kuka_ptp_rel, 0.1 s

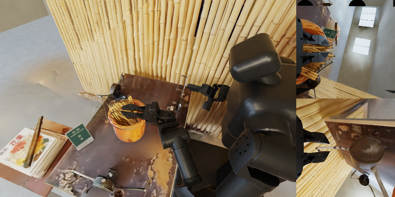R joints 69 -24 12 -144 124 45 43, 220 -370 136, 73 -51 -46, 66 34 67, 28. L joints -14 22 -47 -117 32 11 61, 529 50 235, 99 8 -13, 11 -98 19, 20. Camera 251 476 840, 22 -66 -72, -95 -32 0

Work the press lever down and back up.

R: GRIP(28.1)
L: PTP_REL {A1 0.20, A2 0.04, A3 -0.13, A4 -1.63, A5 0.06, A6 0.82, A7 1.02}
L: GRIP(25.9)
